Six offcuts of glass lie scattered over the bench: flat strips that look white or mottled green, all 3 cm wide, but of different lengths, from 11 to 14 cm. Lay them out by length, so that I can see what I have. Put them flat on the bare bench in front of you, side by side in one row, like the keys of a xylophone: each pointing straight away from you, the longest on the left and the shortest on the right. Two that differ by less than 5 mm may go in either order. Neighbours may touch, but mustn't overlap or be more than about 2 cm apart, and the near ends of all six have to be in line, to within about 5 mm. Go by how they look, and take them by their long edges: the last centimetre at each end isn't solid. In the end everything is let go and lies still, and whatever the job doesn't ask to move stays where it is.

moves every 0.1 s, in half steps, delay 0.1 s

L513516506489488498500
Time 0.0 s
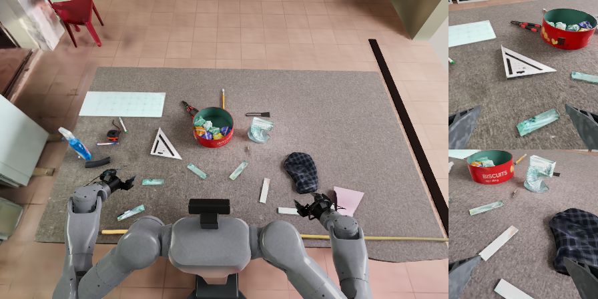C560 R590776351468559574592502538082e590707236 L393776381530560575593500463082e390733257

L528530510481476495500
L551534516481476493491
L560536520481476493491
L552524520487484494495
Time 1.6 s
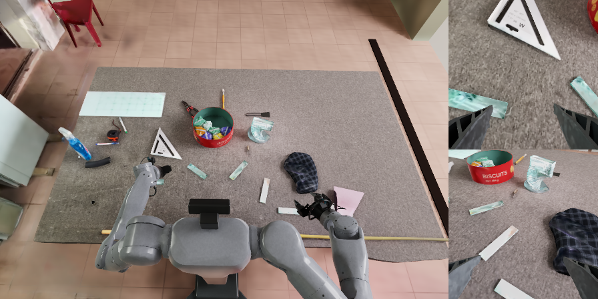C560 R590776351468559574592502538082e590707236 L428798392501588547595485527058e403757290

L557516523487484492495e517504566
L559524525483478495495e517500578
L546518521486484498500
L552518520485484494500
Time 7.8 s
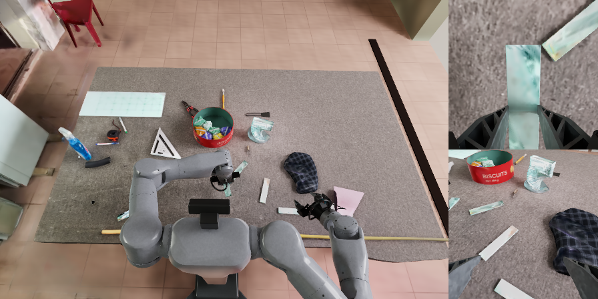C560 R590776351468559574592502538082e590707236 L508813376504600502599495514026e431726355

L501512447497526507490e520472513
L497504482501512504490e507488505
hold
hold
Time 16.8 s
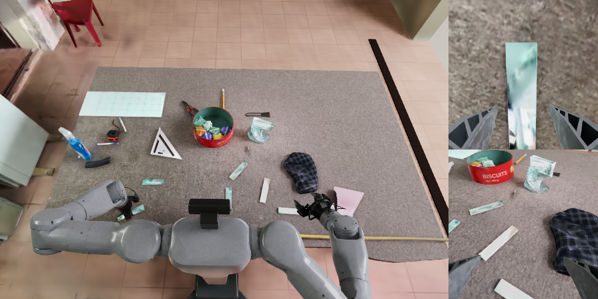C560 R590776351468559574592502538082e590707236 L386823348500600500542500409048e373701298

L494514499
L497508496
L500504498
hold
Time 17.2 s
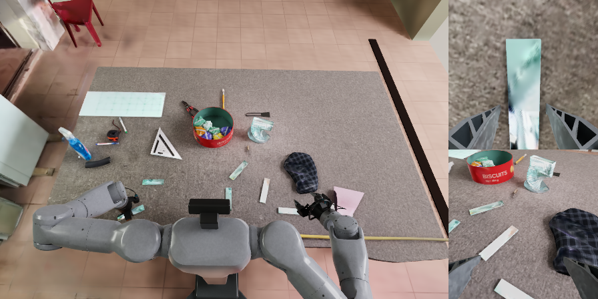C560 R590776351468559574592502538082e590707236 L385826348499600500542500409044e373701301

L500502500500500500471
L500502500500500500471
L500500500500500500484
L500500498500500498490
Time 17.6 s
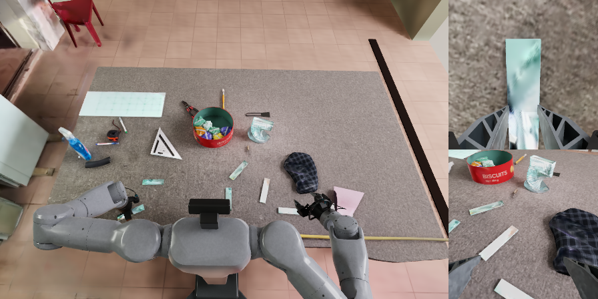C560 R590776351468559574592502538082e590707236 L385826349499600500542501409026e373701301

L500500498500500498490
L500500498500500500490
L500482500
L500464500
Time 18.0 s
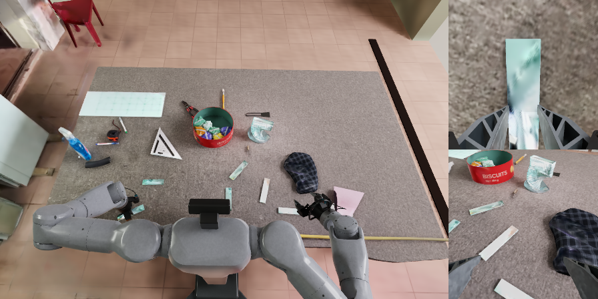C560 R590776351468559574592502538082e590707236 L385825348499600499542500409026e373701300

L526446512502482500490
L550436520504466499490
L542458519506478497490
L514484514504494497490
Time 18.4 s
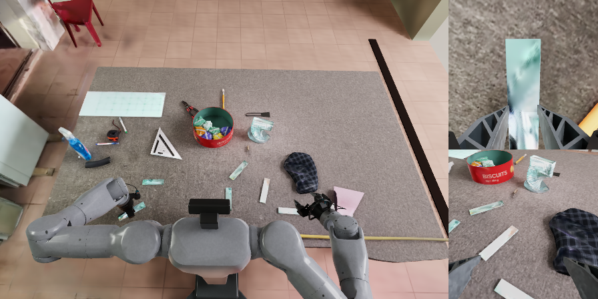C560 R590776351468559574592502538082e590707236 L390816348499600499554500416026e372702293

L499496506
L499498504
L499498504
L499498504
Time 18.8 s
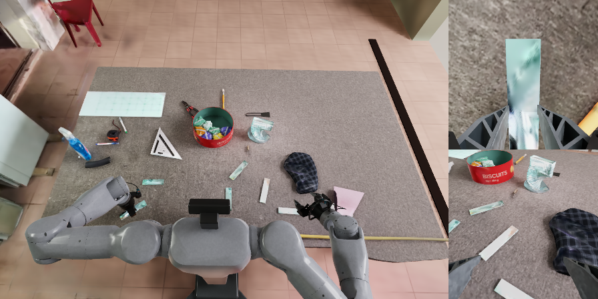C560 R590776351468559574592502538082e590707236 L391815349500600499555500417026e372702292

L501498504
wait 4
L527494506500490500490
L554488509500478500490
L571486511500482500490
L573490510500486500490
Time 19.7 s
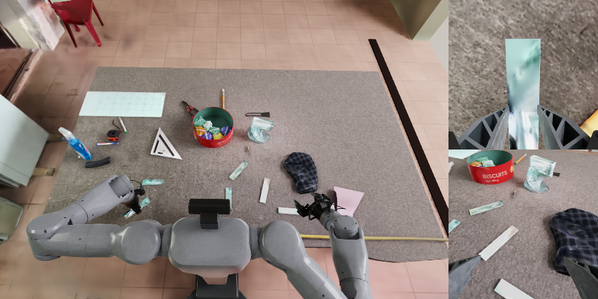C560 R590776351468559574592502538082e590707236 L398813351500600500564500423026e373702295

L574492508500486500490
L547496502498492500490
L549498502498494500490
L562498508498486500490
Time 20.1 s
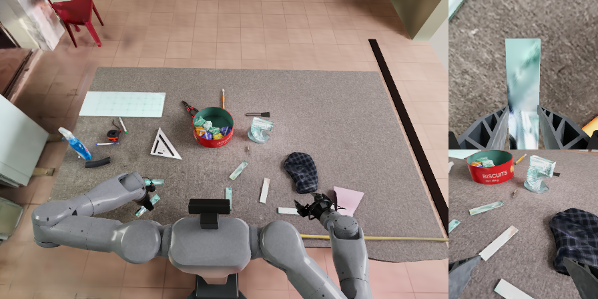C560 R590776351468559574592502538082e590707236 L410812353500600500572501430026e374699304

L576496508498488498490
L547498504500494500490
L549500504500492500490e519486552
L564500508498486500490e528482570
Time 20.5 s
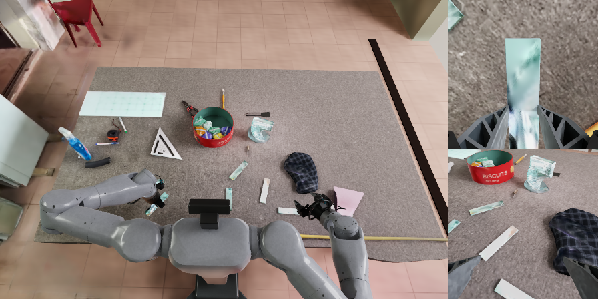C560 R590776351468559574592502538082e590707236 L422811354500600500578500437026e376699314

L573496512500488500490
L548498508500494500490
L549502502498492500490
L562502508500486500490
